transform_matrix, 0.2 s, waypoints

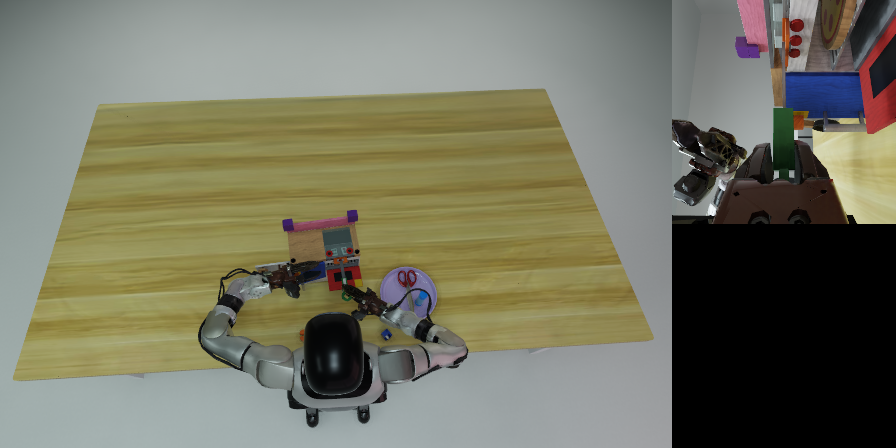R 248 -37 192, 55 84 -1, -1 -1 -100, 13. L 274 44 295, 22 -97 3, 38 12 92, 28. Camera -110 -7 1299, 46 -1 -89, -4 -100 -1
right matrix: 0.835 -0.006 0.550 0.248 -0.550 -0.007 0.835 -0.037 -0.001 -1.000 -0.009 0.192; gripper: 0.013
left matrix: 0.899 0.376 0.223 0.274 0.193 0.117 -0.974 0.044 -0.393 0.919 0.033 0.295; gripper: 0.028

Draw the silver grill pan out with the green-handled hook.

right matrix: 0.828 -0.003 0.561 0.228 -0.561 -0.008 0.828 -0.038 0.002 -1.000 -0.008 0.194; gripper: 0.000
left matrix: 0.901 0.374 0.222 0.274 0.192 0.116 -0.975 0.044 -0.390 0.920 0.033 0.296; gripper: 0.029
